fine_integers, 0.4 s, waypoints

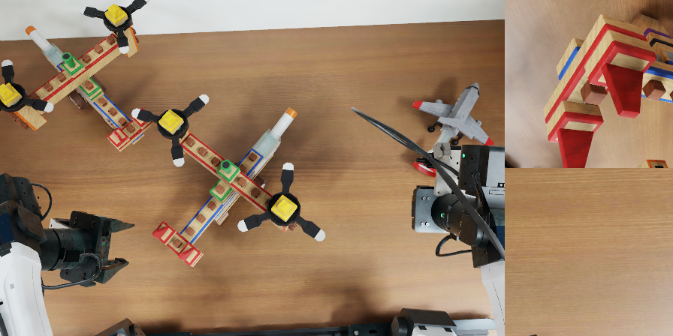R 220 -274 209, 42 -3 -91, -7 -100 0, 38. L 176 238 206, 17 -48 -86, 94 -19 29, 53. Camera 30 27 893, 36 -1 -93, -5 -100 -1
21955,-27412,20923,30543,-1048,6734,3822,17559,23812,20594,20919,15873,-2125,5335

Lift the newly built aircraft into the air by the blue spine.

21962,-27431,20917,30528,-1069,6753,3759,19966,21208,23983,25014,8872,1375,5418
